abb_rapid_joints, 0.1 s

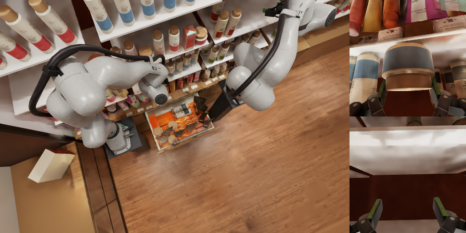R joints -55 -75 -17 -173 41 122 102, 246 -680 393, 85 0 -53, -1 100 -1, 91. L joints -98 7 23 -149 88 142 37, 226 62 91, 70 -13 -70, 17 98 0, 76. Camera -318 148 1120, 23 -9 -97, -38 -92 -1
T_ROB_R: MoveAbsJ [-55.4,-75.2,-16.6,-172.9,40.9,121.7,102.2], vmax, fine, tool0;
T_ROB_R: g_MoveTo 90.8;
T_ROB_L: MoveAbsJ [-97.5,6.8,23.4,-149.0,88.5,142.5,37.0], vmax, fine, tool0;
T_ROB_L: g_MoveTo 75.8;

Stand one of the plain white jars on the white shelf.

T_ROB_L: MoveAbsJ [-95.3,7.7,25.2,-147.7,93.7,147.5,38.8], vmax, fine, tool0;
T_ROB_L: g_MoveTo 36.1;
